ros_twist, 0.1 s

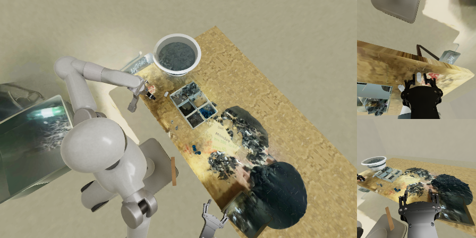R 259 -414 252, 88 40 -26, 42 -91 2, 71. L 328 305 17, 20 8 -98, -38 93 0, 29. Camera 212 -193 1046, 17 24 -96, 82 -57 0

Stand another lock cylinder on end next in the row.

right_twist: {linear: {x: 0.000, y: 0.000, z: 0.000}, angular: {x: 0.00, y: 0.00, z: 0.00}}
right_gripper: {position: 0.071}
left_twist: {linear: {x: -0.001, y: 0.007, z: 0.007}, angular: {x: 0.00, y: 0.00, z: 0.00}}
left_gripper: {position: 0.000}
